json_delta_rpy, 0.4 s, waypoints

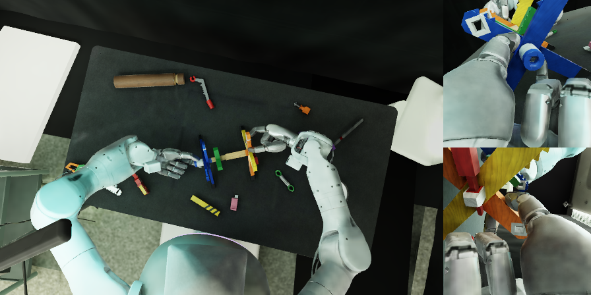R 451 -71 112, -54 82 -22, -68 -27 68, 23, tips -48 -80 197, -46 -112 198, -27 -79 96, -7 -82 91, 12 -87 82. L 364 92 95, -5 -95 29, -43 -25 -87, 37, tips -53 72 196, -52 118 196, -26 78 96, -7 82 92, 11 86 82. Camera 381 10 1287, 4 1 -100, 16 -99 0

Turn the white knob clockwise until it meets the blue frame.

{"right": {"grip": 0.00, "thumb": {"thumb_x": 0.0, "thumb_y": 0.2, "thumb_z": 0.1}, "index": {"index_x": 0.2, "index_y": 0.6, "index_z": -0.2}, "ring": {"ring_x": 0.0, "ring_y": 0.1, "ring_z": 0.1}}, "left": {"position": {"x": -0.3, "y": 0.1, "z": -2.9}, "rotation": {"roll": -0.5, "pitch": -0.1, "yaw": -0.1}, "grip": 0.00, "thumb": {"thumb_x": 4.3, "thumb_y": 8.5, "thumb_z": -2.7}, "index": {"index_x": 2.2, "index_y": -6.1, "index_z": -1.7}, "middle": {"middle_x": 0.0, "middle_y": 0.0, "middle_z": 0.1}, "ring": {"ring_x": 0.0, "ring_y": -0.1, "ring_z": 0.1}}}
